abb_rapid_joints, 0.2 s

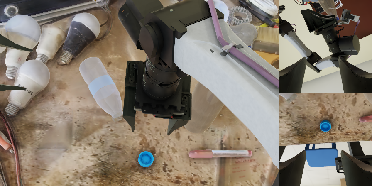R joints 26 98 82 -71 2 33, 255 -90 122, 7 -2 -100, -12 -99 1, 62. L joints 12 112 87 -90 67 -31, 314 131 210, 4 -93 -36, 85 -16 50, 58. Camera -12 8 703, 49 -12 -86, -6 -99 10
T_ROB_R: MoveAbsJ [26.3,97.7,82.1,-71.3,2.5,33.1], vmax, fine, tool0;
T_ROB_R: g_MoveTo 61.5;
T_ROB_L: MoveAbsJ [12.4,112.0,86.7,-89.6,67.1,-30.7], vmax, fine, tool0;
T_ROB_L: g_MoveTo 58.0;

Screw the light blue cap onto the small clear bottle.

T_ROB_R: MoveAbsJ [27.4,97.8,77.6,-68.7,1.0,30.3], vmax, fine, tool0;
T_ROB_R: g_MoveTo 62.2;
T_ROB_L: g_MoveTo 57.5;
